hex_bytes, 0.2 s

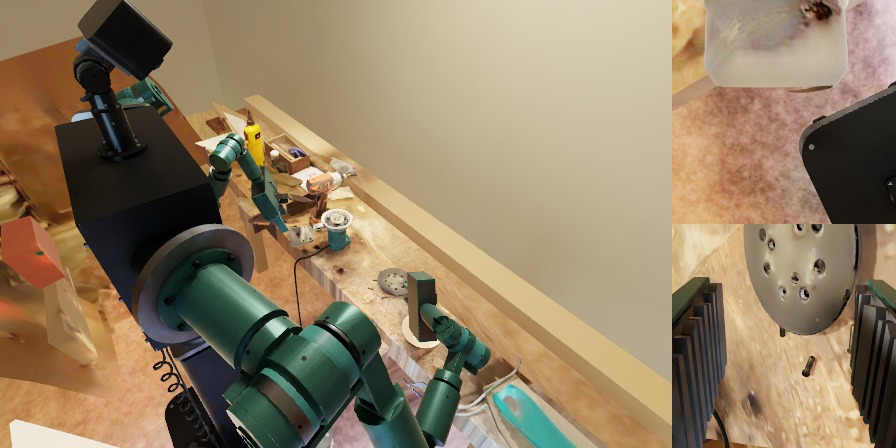R 204 795 627, -6 60 80, 5 80 -59, 33. L -170 732 867, 33 94 5, 17 -1 -99, 80. Camera 894, 0 65 76, 100 0 0

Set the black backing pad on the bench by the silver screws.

8018027FA800800800965800800800800800800000
